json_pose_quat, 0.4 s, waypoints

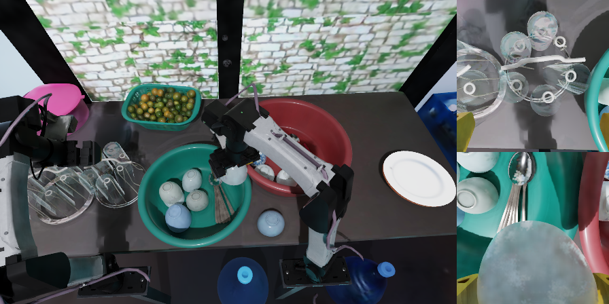R 260 -70 226, 10 6 -99, 42 -91 -1, 79. L 270 357 301, 45 0 -89, 2 -100 1, 94. Camera -125 -46 865, 57 -1 -82, -4 -100 -1
{"right": {"position": [0.260, -0.070, 0.226], "rotation": [0.018, -0.975, -0.213, -0.056], "gripper": 0.079}, "left": {"position": [0.270, 0.357, 0.301], "rotation": [0.003, 0.972, 0.011, 0.233], "gripper": 0.094}}

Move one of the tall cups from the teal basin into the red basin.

{"right": {"position": [0.363, -0.208, 0.223], "rotation": [0.008, -0.970, -0.235, -0.068], "gripper": 0.038}}
